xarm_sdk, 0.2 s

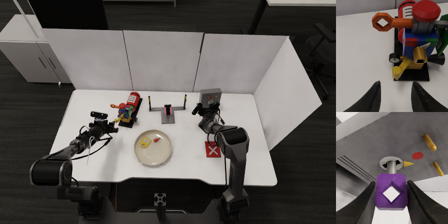R 513 -267 104, 86 -27 -44, 29 -45 84, 32. L 358 281 137, 76 -12 -64, -16 -99 0, 31. Camera -153 -35 1028, 55 2 -83, 5 -100 1
right.set_servo_cartesian([512.6, -267.3, 103.9, 117.5, -17.8, 63.2])
right.set_gripper_position(270)
left.set_servo_cartesian([357.9, 281.4, 137.4, -179.8, -50.6, -9.5])
left.set_gripper_position(267)

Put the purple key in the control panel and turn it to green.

right.set_servo_cartesian([512.6, -268.7, 102.2, 129.7, -32.2, 55.9])
right.set_gripper_position(179)
left.set_servo_cartesian([357.8, 281.4, 137.3, -179.8, -50.5, -9.6])
left.set_gripper_position(274)
